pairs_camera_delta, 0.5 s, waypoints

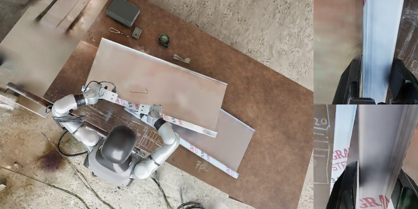R -9 55 1278, -3 15 99, 30 -94 15, 30. L -295 -46 1257, -2 16 99, -32 93 -16, 29. Camera 1363, 17 -22 -96

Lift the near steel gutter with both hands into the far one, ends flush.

R: position x=+140 y=+71 z=+30 rotation rx=-2.3 ry=+3.1 rz=+12.9 grip=-30 | L: position x=+168 y=+10 z=+46 rotation rx=-2.8 ry=+3.6 rz=+12.3 grip=-29
